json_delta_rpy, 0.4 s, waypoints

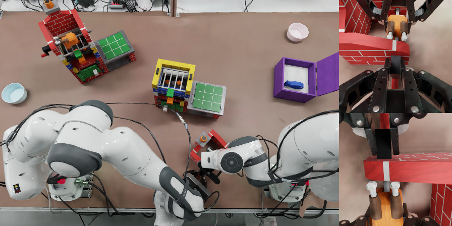R 53 -201 34, 16 -6 -98, 69 72 7, 45. L -23 -126 38, 60 -51 -61, -68 -73 -4, 19. Camera -68 31 1063, 32 0 -95, 1 -100 0

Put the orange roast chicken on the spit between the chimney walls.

{"right": {"position": {"x": 0.9, "y": 0.6, "z": -1.1}, "grip": 0.69}, "left": {"position": {"x": -0.8, "y": -0.1, "z": -1.8}, "rotation": {"roll": 0.0, "pitch": -0.1, "yaw": 0.3}, "grip": 0.00}}
